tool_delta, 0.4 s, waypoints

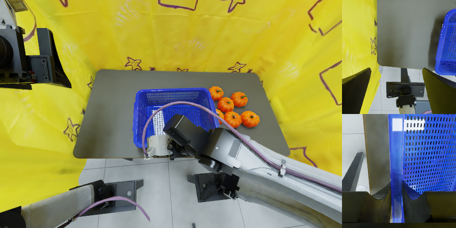R 54 489 105, -38 90 21, -8 -26 96, 14. L -286 247 193, -6 86 50, 99 1 10, 87. Camera 564, 4 90 43, 100 -5 0

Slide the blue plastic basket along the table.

R502500498500500500536 L500500500
